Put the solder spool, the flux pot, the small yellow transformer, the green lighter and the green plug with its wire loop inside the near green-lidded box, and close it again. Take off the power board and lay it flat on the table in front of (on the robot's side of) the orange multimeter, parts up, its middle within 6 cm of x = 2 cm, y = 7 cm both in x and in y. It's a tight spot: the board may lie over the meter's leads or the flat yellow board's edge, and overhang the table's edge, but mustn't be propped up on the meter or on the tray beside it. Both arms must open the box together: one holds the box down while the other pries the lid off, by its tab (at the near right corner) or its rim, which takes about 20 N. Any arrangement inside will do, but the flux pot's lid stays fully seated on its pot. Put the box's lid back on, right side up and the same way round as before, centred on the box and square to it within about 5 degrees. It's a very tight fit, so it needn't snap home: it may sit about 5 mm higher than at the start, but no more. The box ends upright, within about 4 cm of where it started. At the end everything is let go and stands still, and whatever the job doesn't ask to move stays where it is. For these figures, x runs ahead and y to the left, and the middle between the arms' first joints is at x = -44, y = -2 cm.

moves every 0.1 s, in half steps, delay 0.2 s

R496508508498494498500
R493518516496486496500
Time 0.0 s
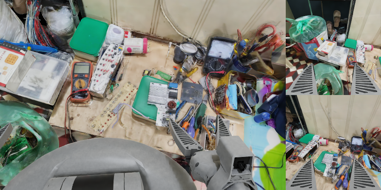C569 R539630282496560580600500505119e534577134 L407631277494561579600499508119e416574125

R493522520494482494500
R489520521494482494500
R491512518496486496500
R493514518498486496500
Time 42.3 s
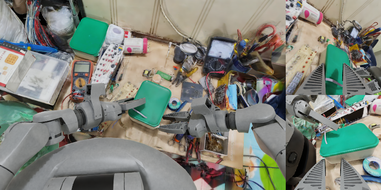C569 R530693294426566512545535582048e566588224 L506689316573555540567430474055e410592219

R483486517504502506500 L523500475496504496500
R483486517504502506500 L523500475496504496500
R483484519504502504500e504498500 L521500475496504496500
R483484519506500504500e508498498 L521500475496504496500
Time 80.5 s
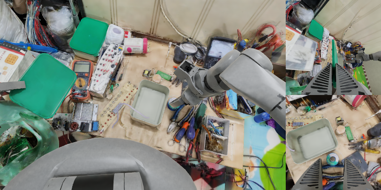C569 R544686317487598515567498574070e577575234 L422639309575554537563425481009e359558201

R498532496
R498524498
R496524498
R498528498
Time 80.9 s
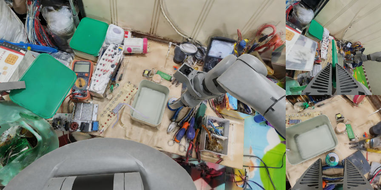C569 R545691317487598515567498574070e575576234 L422639309575554537563425481009e359558201

R498532498
R496524498
R494524498
R496528498
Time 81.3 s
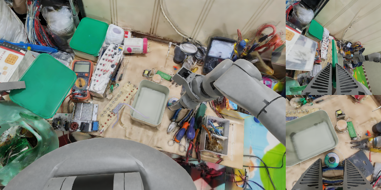C569 R545696317487598515567498574070e573578234 L422639309575554537563425481009e359558201

R498526498
R496518498
R496512498
R496508498498500500494
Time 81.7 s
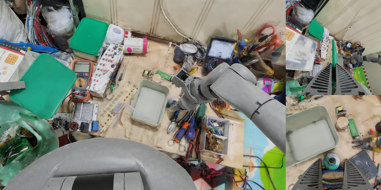C569 R545701317487598516568497574070e570579234 L422639309575554537563425481009e359558201

R496504498498500500494
R494498502500500500488
R496498502500500500488
R498498500500500500488
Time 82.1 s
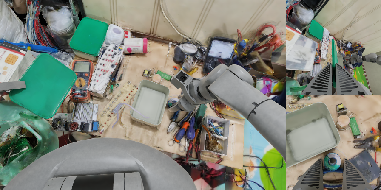C569 R545702317487598515567498574062e569580235 L422639309575554537563425481009e359558201

R500500500500500500488
R500500500500500500488
R502500500500500500494
R500500500500500500494
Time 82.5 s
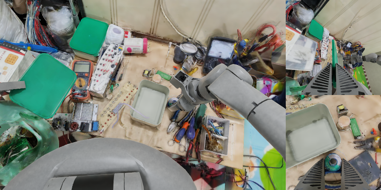C569 R544702317487598515567498574052e569580235 L422639309575554537563425481009e359558201

R500488500500500500494
R500476500500500500504
R502450502
R502430502
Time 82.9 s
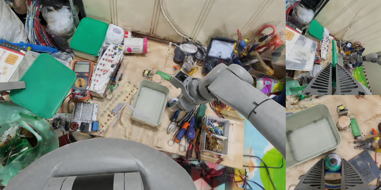C569 R544701316487598515567498574052e570579235 L422639309575554537563425481009e359558201

R504414504
R504408502
R502442502
R502478502
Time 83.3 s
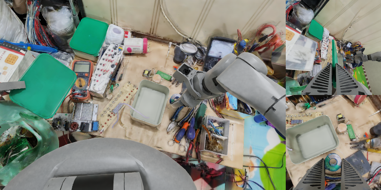C569 R544687316487598515567498574052e576575234 L422639309575554537563425481009e359558201

R498496500
R496498500
R496498498
R496498498
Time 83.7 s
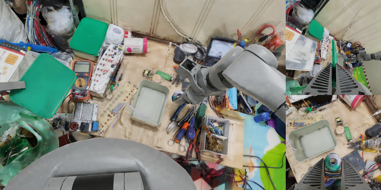C569 R545682317487598515567497574052e579573234 L422639309575554537563425481009e359558201

hold
R449502483500488500500e496500504
R361504444500466500500e489500511
R340500429500460502500e487500513
R408490467502476502500e493498510
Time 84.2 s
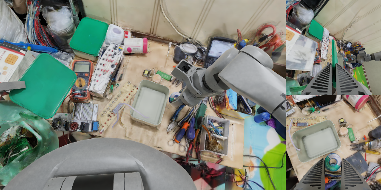C569 R538683313487598513562498578052e579573234 L422639309575554537563425481009e359558201

R478494499504494500500
R500500504
hold
hold
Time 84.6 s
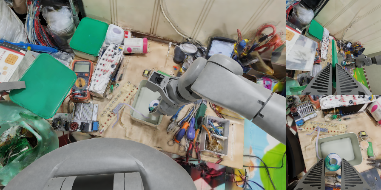C569 R522682306484598512551498586052e577573236 L422639309575554537563425481009e359558201

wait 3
R500512500
R500524500
R498530500
R498534500
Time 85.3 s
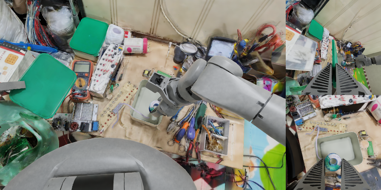C569 R522683306484598512551498586052e577573235 L422639309575554537563425481009e359558201

R498532500
R498530500
R498532498
R498532498
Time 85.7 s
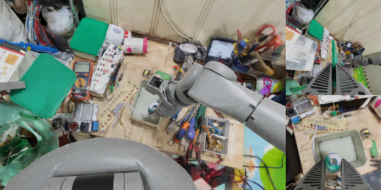C569 R522689306484598512552498586052e575576235 L422639309575554537563425481009e359558201

R498534498
R498526500
R498526500
R498528500
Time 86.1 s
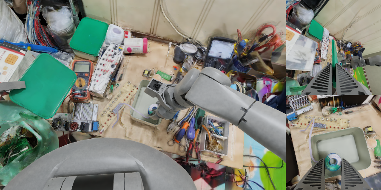C569 R522695306484598512552498586052e573578235 L422639309575554537563425481009e359558201

R496524496
R496516496
R498512498
R498508498500498500514
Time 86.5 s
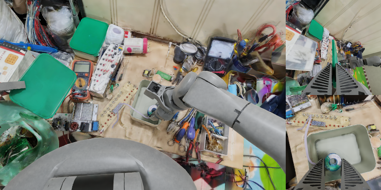C569 R522699307484598513552497585052e571579234 L422639309575554537563425481009e359558201

R498506498500498500510
R498504498500498500506
R498504496
R498502496
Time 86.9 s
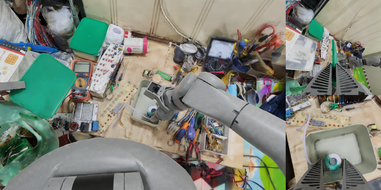C569 R522700307484598513552497586061e570579234 L422639309575554537563425481009e359558201

R498502496
R498490498
R500476500
R504458500
R504442504
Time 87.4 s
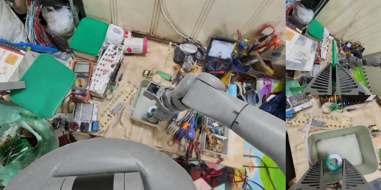C569 R522699306484598513551497586061e571579234 L422639309575554537563425481009e359558201

R504426506500502500494
R506416506500502498494
R506444508500500498491
R506478508500500500495
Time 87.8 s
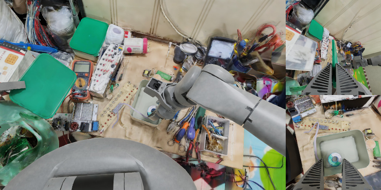C569 R521688305484598512551498586057e575576235 L422639309575554537563425481009e359558201

R504494504
R504498502
hold
hold
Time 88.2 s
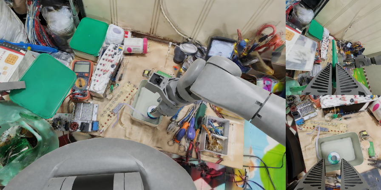C569 R522683306484598512551498586050e577573236 L422639309575554537563425481009e359558201

hold
R494500506502502502500e498502500
R481500519504506504500e494504502
R468502540508512508500e486510503
R450500561513520515500e478514505
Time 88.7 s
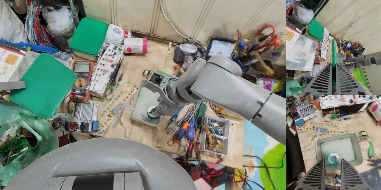C569 R521683307483598513552498586050e577573236 L422639309575554537563425481009e359558201

R442498577515526519500e474516505
R443498587515534521500e468520506
R448494599517542521500e462522506
R462494602515550521500e458522504
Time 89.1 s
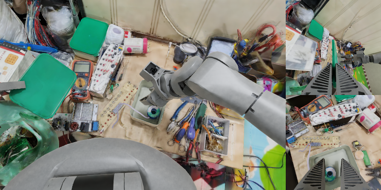C569 R512683320476594524565497576050e572576237 L422639309575554537563425481009e359558201

R482496601513558519500e456522504
R507504593509564517500e454522503
R530514574503566514500e454522501
R549524551497568510500e454520499
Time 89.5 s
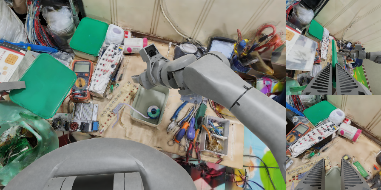C569 R506681341476587543588501547050e565580238 L422639309575554537563425481009e359558201

R561536523492566508500e458518498
R562542500488560505500e462516498
R561546479486554503500e466512496
R550544469486546503500e472510496
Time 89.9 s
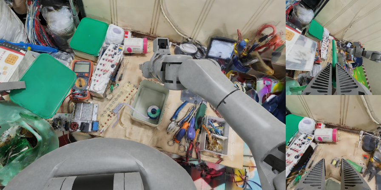C569 R517685351492587549600508501050e556583239 L422639309575554537563425481009e359558201

R536536468486534501500e478508497
R521522477490520501500e484504499
R507508490496508502500e494504498
R502504494
